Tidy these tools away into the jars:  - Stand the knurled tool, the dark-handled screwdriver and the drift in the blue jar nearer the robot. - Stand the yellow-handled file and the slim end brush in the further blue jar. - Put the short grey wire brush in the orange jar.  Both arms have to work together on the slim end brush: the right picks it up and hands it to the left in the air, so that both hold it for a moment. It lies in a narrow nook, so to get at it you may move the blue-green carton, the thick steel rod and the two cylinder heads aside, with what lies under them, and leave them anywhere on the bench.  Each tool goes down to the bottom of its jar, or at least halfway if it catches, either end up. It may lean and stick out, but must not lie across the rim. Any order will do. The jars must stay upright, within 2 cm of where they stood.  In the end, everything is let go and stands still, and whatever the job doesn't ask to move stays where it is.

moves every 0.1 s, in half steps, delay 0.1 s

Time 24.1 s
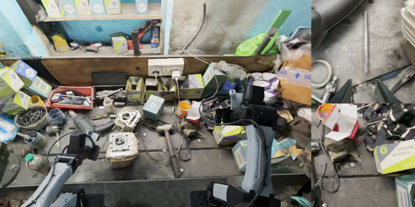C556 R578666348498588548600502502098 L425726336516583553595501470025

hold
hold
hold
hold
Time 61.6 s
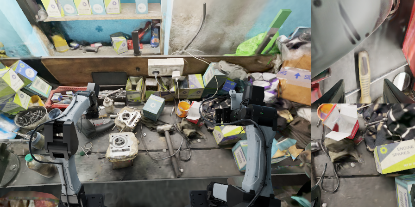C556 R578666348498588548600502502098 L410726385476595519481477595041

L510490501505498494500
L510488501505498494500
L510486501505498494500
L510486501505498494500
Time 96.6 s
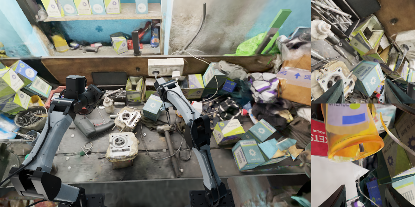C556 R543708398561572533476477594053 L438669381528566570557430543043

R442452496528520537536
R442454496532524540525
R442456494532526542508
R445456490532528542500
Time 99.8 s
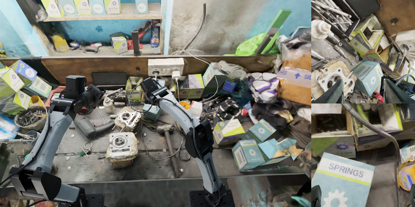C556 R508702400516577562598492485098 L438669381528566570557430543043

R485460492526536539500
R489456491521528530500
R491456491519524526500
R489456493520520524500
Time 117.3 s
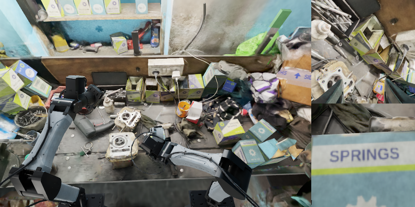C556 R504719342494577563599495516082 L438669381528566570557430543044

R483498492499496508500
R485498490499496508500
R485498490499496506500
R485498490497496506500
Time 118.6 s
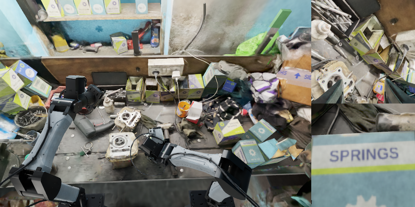C556 R502720341491578562598498518081 L438669381528566570557430543044

R500494502
R500494502
R500496502
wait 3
R499500512494502499500
R500504522486502497500
R496504522486500499518
R494508517490500499518
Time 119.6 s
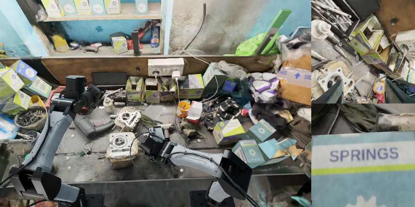C556 R502719341490579561598498517081 L438669381528566570557430543044

R499516508492498495510
R501518506493498493500
R503518506495498493500
R503518506495498493500
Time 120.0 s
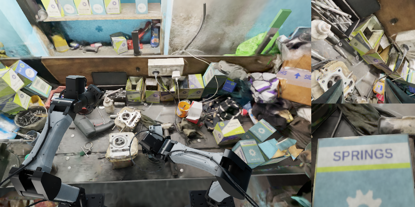C556 R501718343489580560599501517098 L438669381528566570557430543044

R498490504498500498500
R492456503504500504500
R490444499505502509500
R493444493505502509500
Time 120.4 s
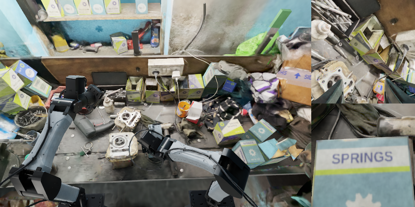C556 R501717343491581558598499517098 L438669381528566570557430543044

R497448490503500506500
R495448487503498506500
R495446493502488502460
R494444499500478498460
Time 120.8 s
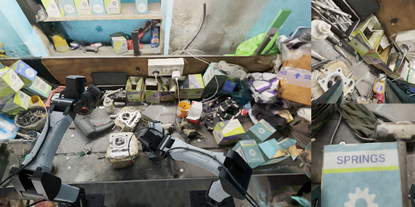C556 R501712342491581557598498517088 L438669381528566570557430543044

R492448521498464496460
R490458539498454496467
R490472559500450498478
R483482565502444500494
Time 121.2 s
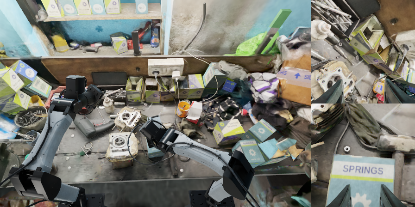C556 R501705347484582554595497531030 L438669381528566570557430543044

R479498568502440498500
R477512566502438496500
R475522564502436498500
R473522564504436500500
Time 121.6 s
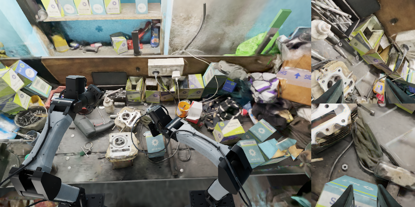C556 R500705361472581551585497552027 L438669381528566570557430543044

R473524566506438503500
R471528563508438503500
R471534561508438505500
R474536560509438507500
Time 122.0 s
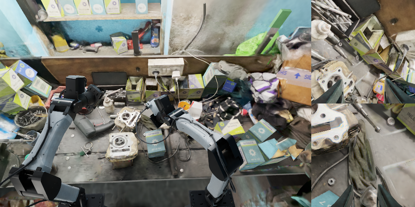C556 R498710374459580544569495572027 L438669381528566570557430543044

R474540558509438507500
R472540555511438509500
R468542553513440511500
R468544551515442512500
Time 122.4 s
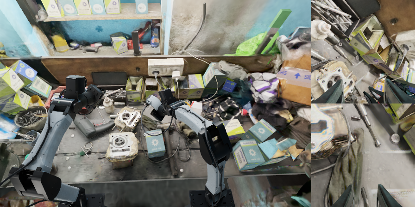C556 R497717385449578535551494586027 L438669381528566570557430543044

R467542547515448512500
R466536539513454511500
R469528529511462511500
R477516512507472509500
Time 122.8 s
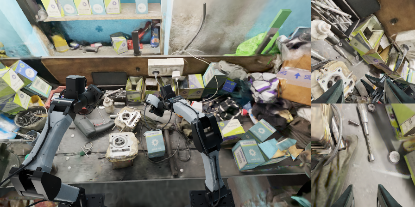C556 R493725396438574526527489596027 L438669381528566570557430543044

R479508510505480509500
R477504512503486508500
R478506514501488508500
R483510510499490506500
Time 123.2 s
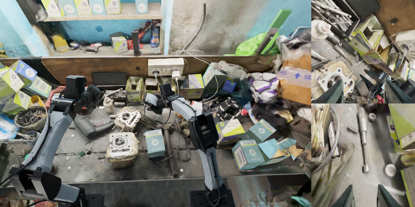C556 R490726400434571524519485597027 L438669381528566570557430543044

R485512506499492506500
R490514499498494504500
R495518491494496503500
R497520488494496501500
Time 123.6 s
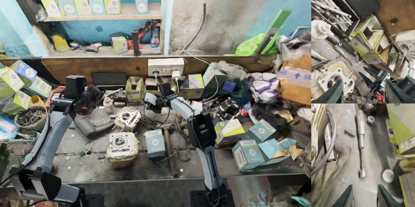C556 R489727401433570523517484597027 L438669381528566570557430543044

R497520488494496501500
R497518488492496501500
R497518488492496503500
R497518490494498503500
R497514492496498504500
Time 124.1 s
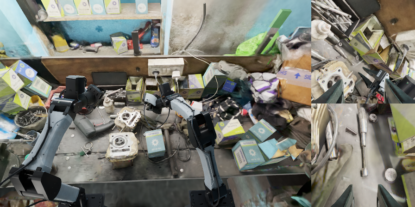C556 R489728401433571522516485598027 L438669381528566570557430543044

R497514492496498504500
R497516490494498501500
R499516492494498501500
R501514492
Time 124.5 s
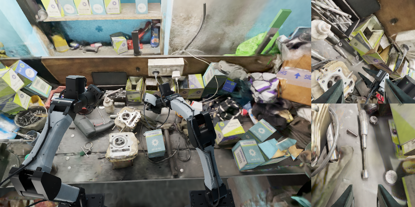C556 R488728401432570522516485598027 L438669381528566570557430543044

R501508494
R502502496
hold
hold
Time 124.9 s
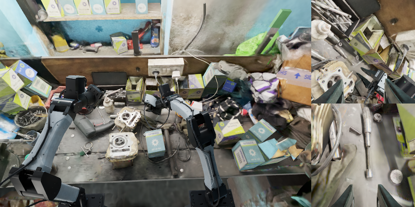C556 R488730400431570520515487598027 L438669381528566570557430543044

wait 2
R484512514504502498500
R471524525506502499500
R467528531508502499500
R463522526506502499500
R458508520508500499500
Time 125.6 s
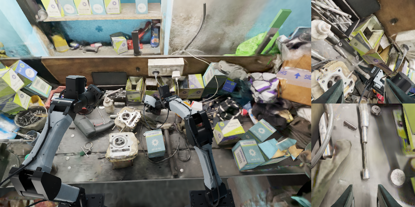C556 R487736402432571520516488598027 L438669381528566570557430543044

R456498515508498499500
R460496514508500499500
R466498515508502499500
R472498513506502499500
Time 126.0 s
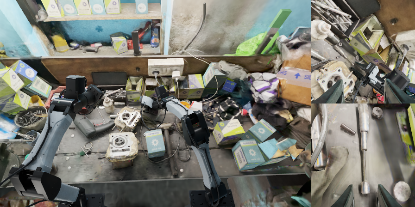C556 R483738403432570520515487598027 L438669381528566570557430543044

R472498513506502501500
R472502513
R475504509
R475506507
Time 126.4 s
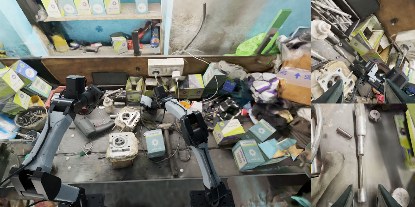C556 R482738405431570521515486598027 L438669381528566570557430543044

R475508505
R477508504
R480508502
R482508502
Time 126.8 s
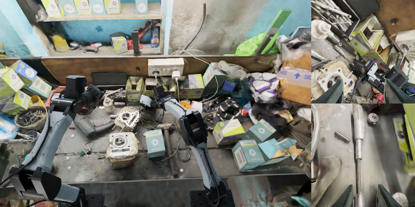C556 R481738405431569521515485598027 L438669381528566570557430543044

R482508502
R482508502
R486510501
R494510499
R500508500
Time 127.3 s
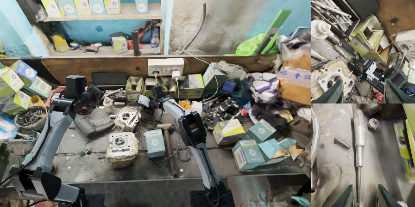C556 R478738406431569522515484598027 L438669381528566570557430543044

R502510500
R502508500
R502510496500500498486
R503512494498500498486
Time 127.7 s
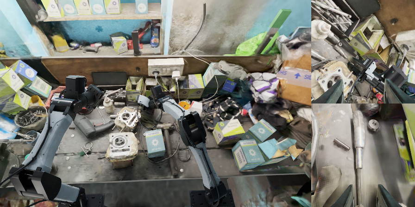C556 R478738406431569522515484597027 L438669381528566570557430543044

R503512494498500498492
R507512495
R507512495498500498487
R507510495498500498488
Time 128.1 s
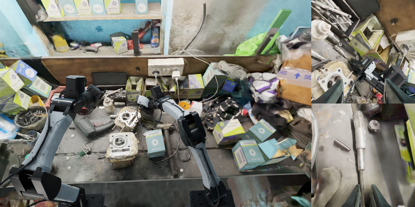C556 R477738406431569523515483597008 L438669381528566570557430543044

R509512493
R507512493
R507512491
R513476493500498500498
R519440494504498502498
R525424493504498504498
